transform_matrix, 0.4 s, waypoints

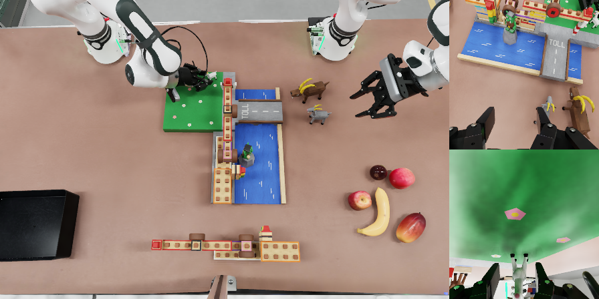R 182 -55 64, -38 69 -62, -88 -48 0, 48. L 457 430 307, -1 -49 -87, -98 -16 10, 57. Camera 855 34 1047, -33 -1 -94, 0 100 -2
right matrix: 0.297 -0.877 -0.378 0.182 -0.543 -0.481 0.688 -0.055 -0.785 0.001 -0.619 0.064; gripper: 0.048
left matrix: 0.189 -0.982 -0.011 0.457 -0.855 -0.159 -0.493 0.430 0.482 0.103 -0.870 0.307; gripper: 0.057

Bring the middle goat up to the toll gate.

right matrix: 0.284 -0.884 -0.372 0.208 -0.553 -0.468 0.689 -0.103 -0.783 0.010 -0.622 0.112
left matrix: 0.540 -0.842 -0.010 0.443 -0.698 -0.442 -0.563 0.440 0.470 0.311 -0.826 0.280; gripper: 0.056
